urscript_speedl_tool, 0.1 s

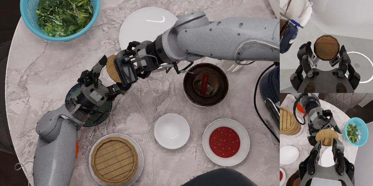R -49 916 282, -74 67 -10, -37 -28 89, 37. L -62 928 280, 70 -24 67, -63 -64 43, 86. Camera 1153, 0 98 22, 100 0 0

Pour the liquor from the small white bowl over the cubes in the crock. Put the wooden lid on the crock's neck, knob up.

speedl(in_tool([0.003, 0.003, -0.008, 0.00, 0.00, 0.00]), a=5) # right
rq_move(246) # right
speedl(in_tool([-0.002, 0.004, -0.002, 0.00, 0.00, 0.00]), a=5) # left
rq_move(115) # left
